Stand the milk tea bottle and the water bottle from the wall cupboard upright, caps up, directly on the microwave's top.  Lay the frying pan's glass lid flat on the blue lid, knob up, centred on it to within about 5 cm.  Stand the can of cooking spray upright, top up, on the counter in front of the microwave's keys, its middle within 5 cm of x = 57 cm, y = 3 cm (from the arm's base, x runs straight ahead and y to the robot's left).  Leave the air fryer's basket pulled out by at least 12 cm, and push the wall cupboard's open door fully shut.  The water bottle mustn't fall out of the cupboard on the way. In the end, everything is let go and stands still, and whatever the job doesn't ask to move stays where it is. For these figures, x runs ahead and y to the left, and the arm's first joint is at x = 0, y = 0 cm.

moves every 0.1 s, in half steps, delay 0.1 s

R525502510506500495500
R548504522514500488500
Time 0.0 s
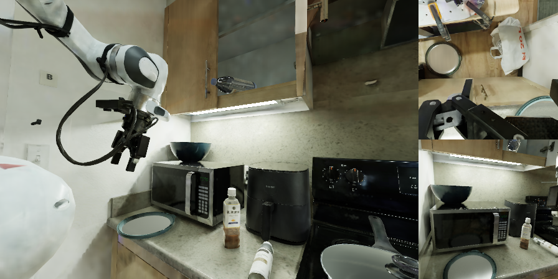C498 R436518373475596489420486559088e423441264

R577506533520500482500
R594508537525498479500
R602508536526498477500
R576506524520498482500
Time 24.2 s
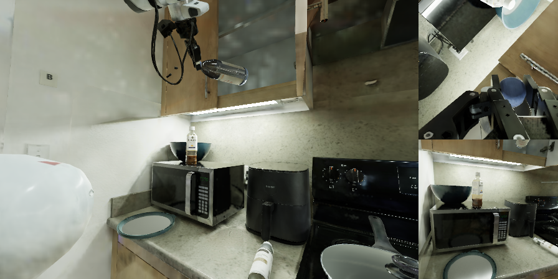C498 R484417424521564574465434567032e440437277

R463524437500514517490
R474534454502522528490
R487542481504530540490
R493544503506532543490
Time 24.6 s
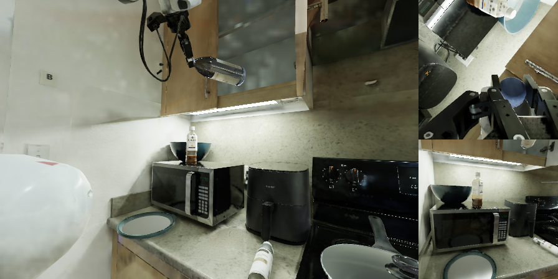C498 R479419415520565574475431567032e439439268

R499540519508532547490
R504534530511532547490
R506530533511532547490
R506528536513532548490
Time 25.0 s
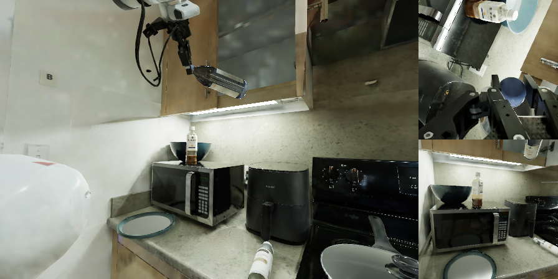C498 R479426417516566573501426567032e437439267

R506526536513532548490
R506526536513532548490e476492527
R506526536513534548490e476492527
R507524535513534548490
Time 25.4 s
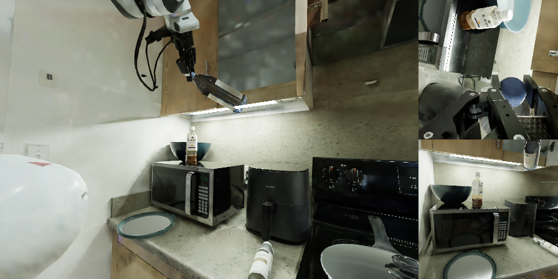C498 R480430421512565575528425560032e436438269

R507524535511534547490
R506524533513532548490
R506524533513532548490
R507524535511532550490
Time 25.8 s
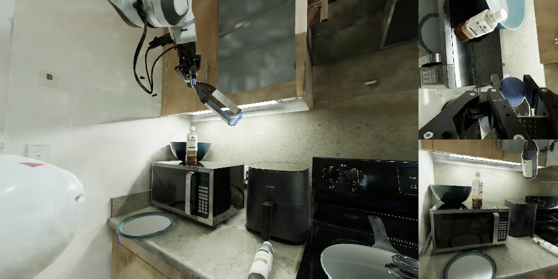C498 R481435425509563577553431550032e435438271

R507526535511534550490
R506524536511534550490
R506524536513534548490
R508524537513534548490
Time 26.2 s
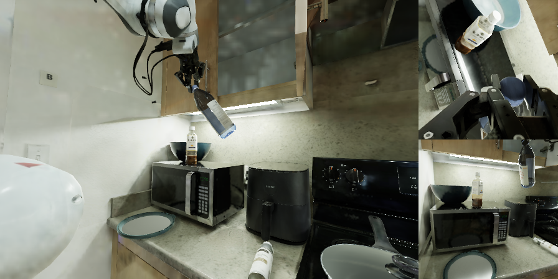C498 R482439429507561579574444537032e434437273

R509526536511534550490
R509526536511534550490
R511526537513532551490
R509528539514532549490
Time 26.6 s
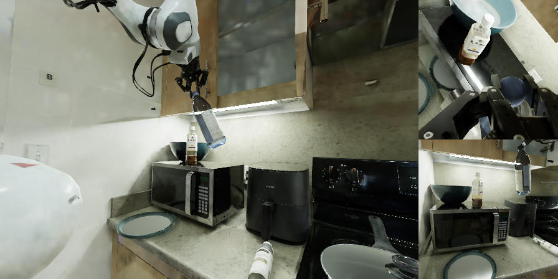C498 R483444433506558581590462521032e434437276

R511528540514534549490
R511530540511534550490
R520530558510530544490
R528528574508526540490
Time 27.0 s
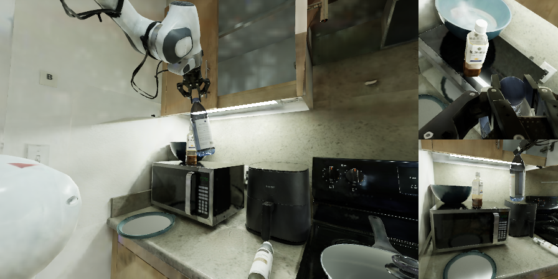C498 R484449438505555584598482505032e434436279

R531520571508520530490
R537512583507514522490
R541502595506510516490
R537492590504508512490
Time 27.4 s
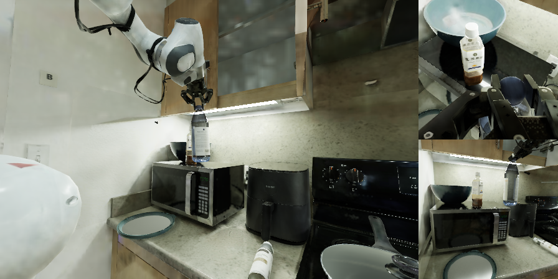C498 R488455445506553584600494496032e436435286

R543492599503506510490
R548492605504504508490
R545490596504502508490
R547492597505502506490
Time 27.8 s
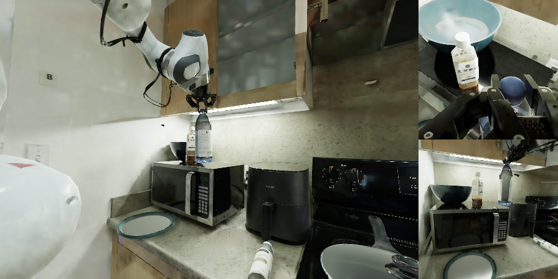C498 R492457456507553584600497494032e439435297

R543492592504500505490
R538490585
R531490574
R523498558
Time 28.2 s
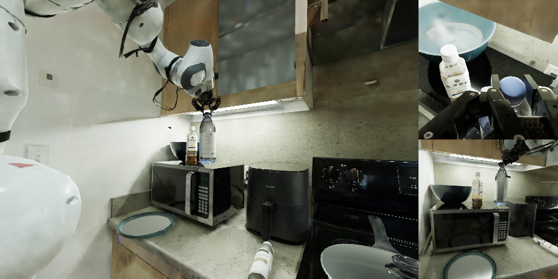C498 R497459465508553584600498492032e442436307

R516504543
R511508533
R509506526
R509504521
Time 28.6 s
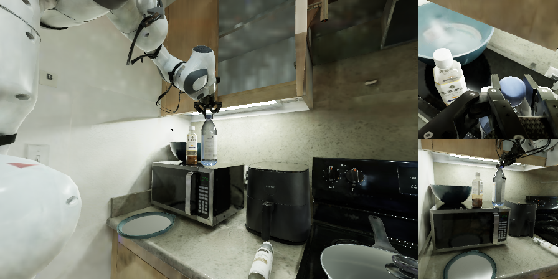C498 R499461470507554584600498492032e443438312

R509502521
R509504519
R507508517
R507504515
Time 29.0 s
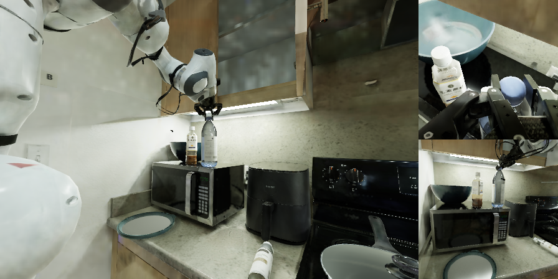C498 R499463470507554584600499493032e444438313

R505502513
R504500512
R504500512
R504500512
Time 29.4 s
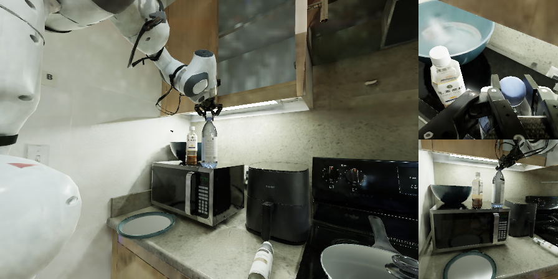C498 R499464471507553584600499493032e444438313

R504500512
R503498510
R503498510
R503498507
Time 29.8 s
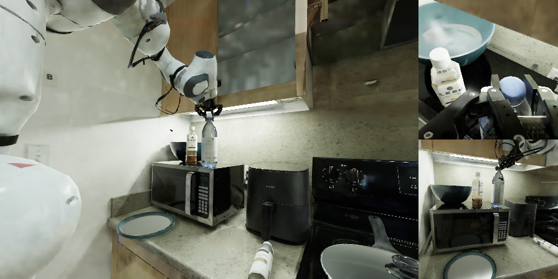C498 R500464471506552585600499493032e444438314

R502500504
hold
hold
hold
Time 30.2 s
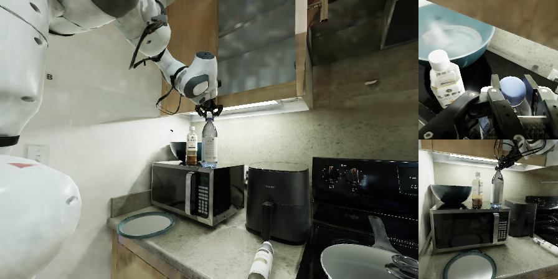C498 R500464472506552585600500493032e444438315

hold
hold
R500498497500500500530
R498498496500500500530
R499498494500500500530
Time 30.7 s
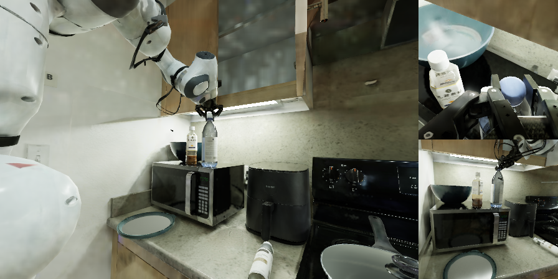C498 R500464472506552585600500493036e444438315

R497496493500500500522
R492486470500500500512
R487476446
R482466418
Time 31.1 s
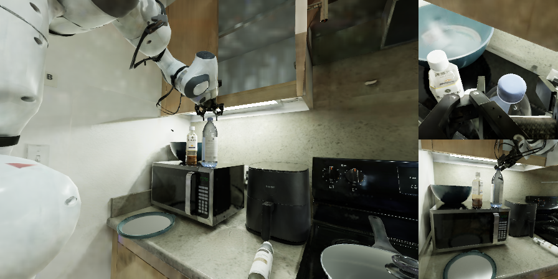C498 R501463472506552585600499493062e444438314

R476464395
R471468382496498499500
R474482398494498498500
R479492395493496495460
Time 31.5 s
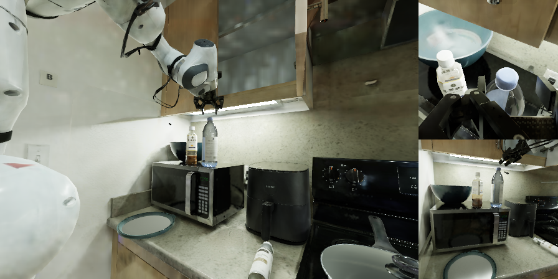C498 R499456463506550586600499493062e442436305

R486498392493494493460
R490500383491492489460
R493502399491494491460
R498504396491490489461
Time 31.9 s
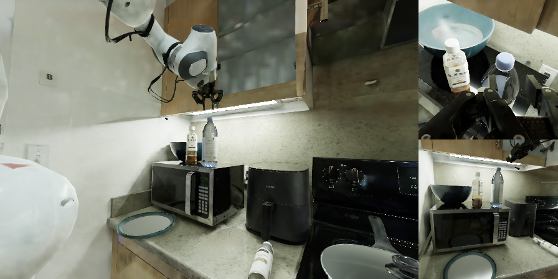C498 R498452451506551586600495496033e439435295

R501508391489488485471
R507510383489486480481
R506512401492490484491
R506510399492488484500
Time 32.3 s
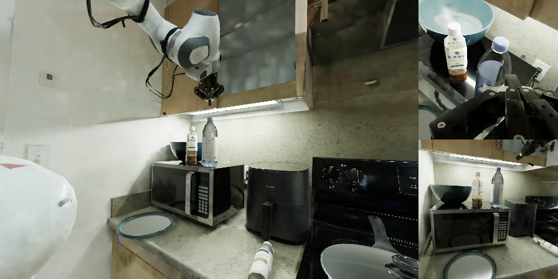C498 R500450439505553585599488502000e436435285

R505512396490486483500
R508512385488484479500
R505514403490488483500
R504512400490488483500
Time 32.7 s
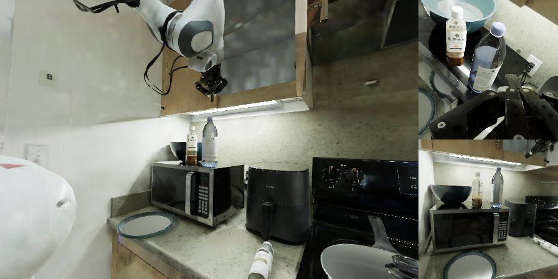C498 R502449427504555584597479509000e434437277

R506514399491486481500
R510514389489484480500
R508516405492488484500
R508514403492488484500
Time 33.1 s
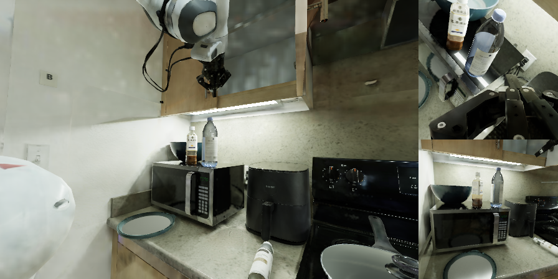C498 R504448415504556582594469516000e432439269

R507516400491486481500
R510516392489484480500
R508518410492488484500e478524448
R507516407492486484500e478526448
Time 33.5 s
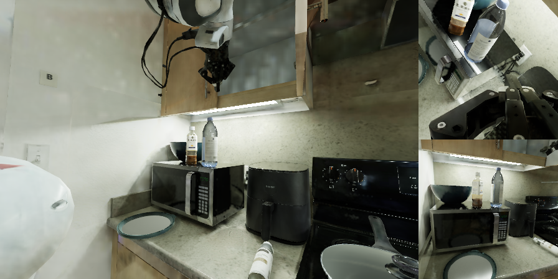C498 R506446403504558581589461523000e430441262

R508518403489486480500
R512518393488484479500
R509518411492488484500
R510518409492488484500
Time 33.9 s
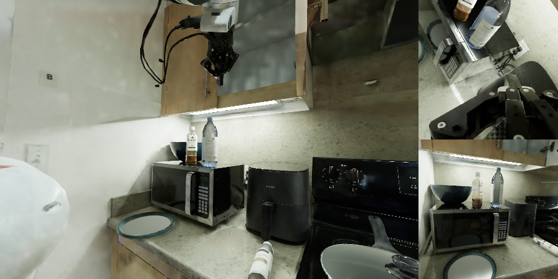C498 R508445391505560580583453531000e427444256

R510518406490486483500
R514520397489484480500
R511518415492488484500
R512516410492486484500
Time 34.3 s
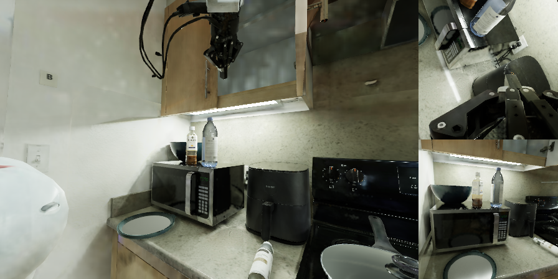C498 R510444379505562578575446538000e425448251

R511516408490486483500
R516516398489484480500
R515514417490488486500
R517512414492488484500
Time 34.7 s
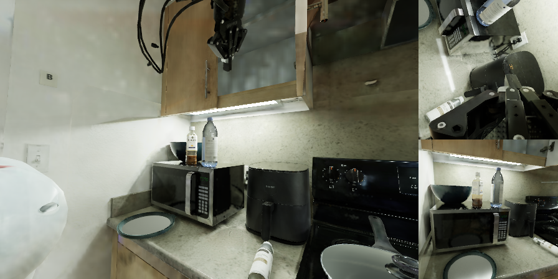C498 R511444367506563577567440544000e423451245

R518510409490486483500
R522510400488484479500
R519510418490488486500
R518510415490488486500
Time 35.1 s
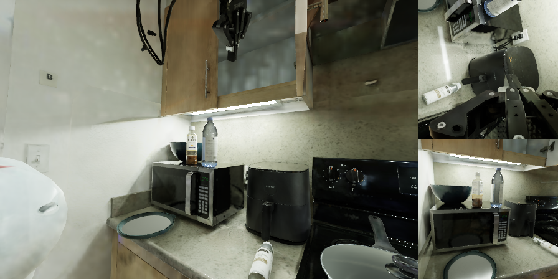C498 R513443355507565576557435551000e422455241

R521512412490488483500
R525512402488486482500
R521512419490488486500e501518481
R521512415490488486500e502518480
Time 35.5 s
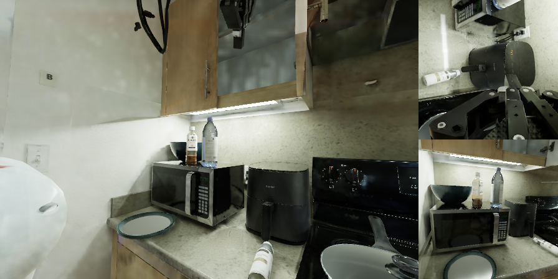C498 R515442344508566574547432556000e422458238

R524512411490488483500
R528514402488486482500
R523514419490488486500
R531514419491490489500
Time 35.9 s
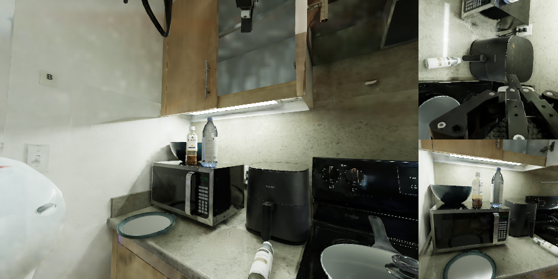C498 R517441332510567573536429561000e421460235

R539514417491490489500
R548514411489488487500
R541514431491490491500
R556514442492492494500
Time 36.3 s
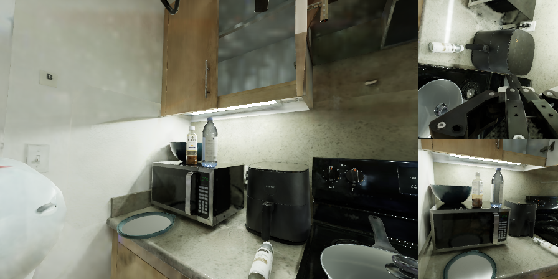C498 R521440320512568572527428564000e422462234

R570514449493492495500
R587516446492494497500
R576518458493494500500
R586518472493496503500
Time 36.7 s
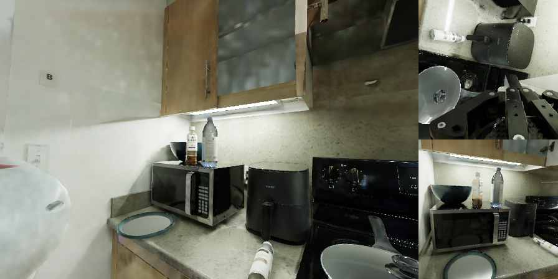C498 R528439312513568572522427565000e426462232

R595518484492498504500
R609518489492500504500e579462534
R591520493489500505500e566466532
R578520521489502505500
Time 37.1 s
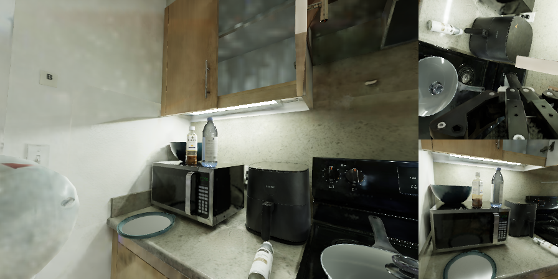C498 R539439309512567573520426564000e434460234

R563518542489502505500
R558516553492502504500
R556516552493502503500
R552516541495504504500
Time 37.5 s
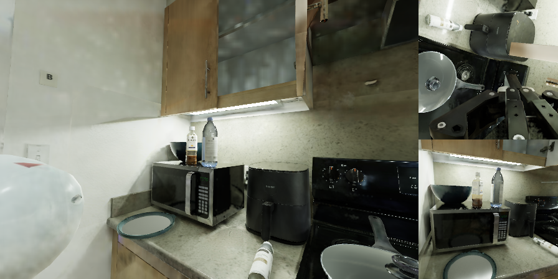C498 R546440314511569571520428567000e440457237

R545516534498504503500
R538514529499504504500
R534514529499504504500
R530514526499504504500
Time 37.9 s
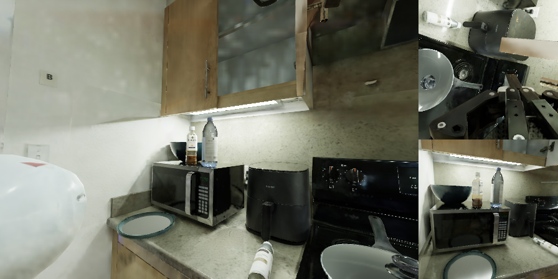C498 R549440319511570570519429568000e443454240

R530514526499504504500
R530514526501506506500
R530514526501506506500
R529514525501506506500
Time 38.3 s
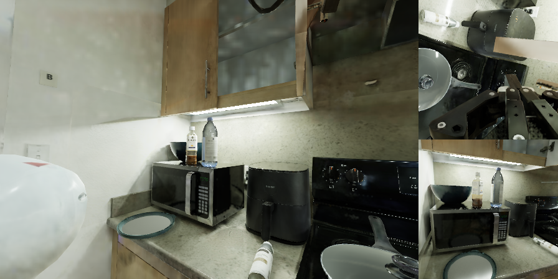C498 R550440322511570570519429568000e444453241

R525516520501504506500
R524516515500504507500
R524516512500506507500
R523514509501506506500
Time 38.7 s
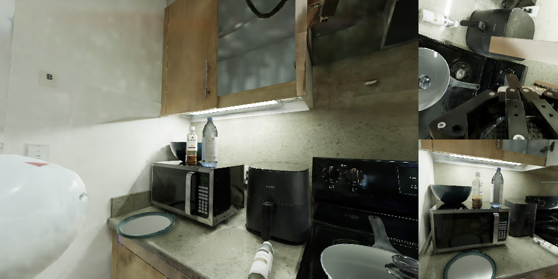C498 R551440324512571570518429568000e444453242

R521514508501506506500
R521514508503506507500
R519514508501504506500
R511510508
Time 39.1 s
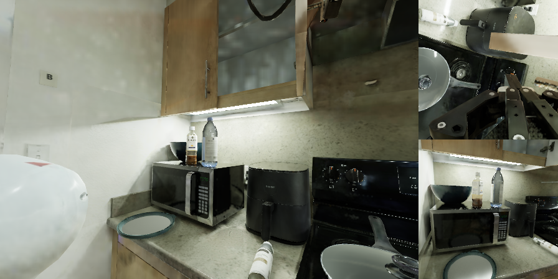C498 R552441324512570570520429568000e445453242

R507504505
hold
R500498497
R500498497
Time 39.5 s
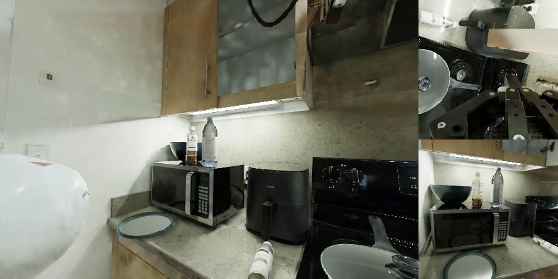C498 R553442325511570570522429567000e446453243

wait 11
R498502496
R498502496
R482502504
R465502515
R449504523
R439506528
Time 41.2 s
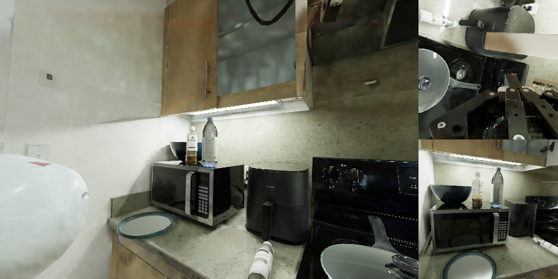C498 R552441326512571570521430568000e445453243

R427508537503502502500
R418506543506504502500
R433506536506504502500
R427506544507504500500
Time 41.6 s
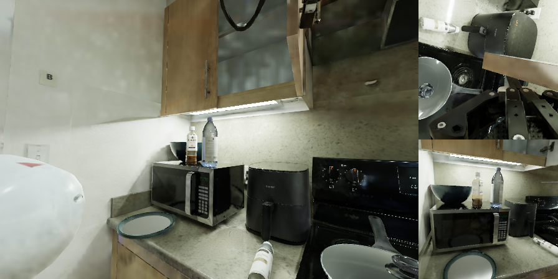C498 R543441331512572568522431569000e440453242

R425506550509504501500
R416506556509504501500
R433506543509502501500
R432506547509502501500
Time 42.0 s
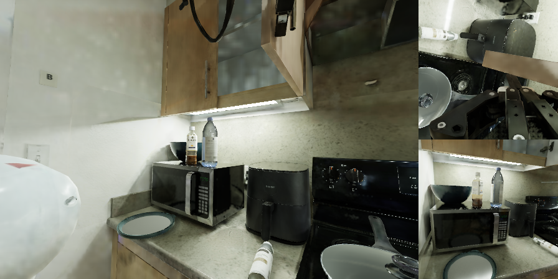C498 R533441337514573567524431569000e434454241

R430506554509502501500
R423504563510504503500
R437504551510502503500
R438504557510502503500
